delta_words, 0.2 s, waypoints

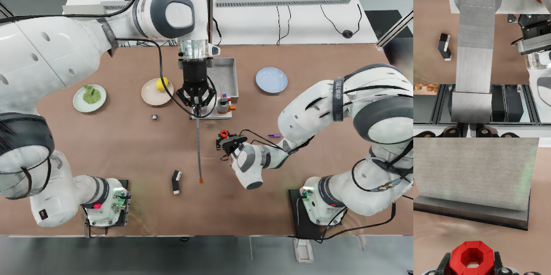R 86 883 346, -28 51 82, 95 0 32, 43. L -36 538 294, 2 79 -62, 100 -1 2, 9. Camera 937, -1 94 35, 100 1 0

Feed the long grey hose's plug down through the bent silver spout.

R away 1 tipnear 1 close 40 L right 3 up 1 near 2 tipaway 0 close 9
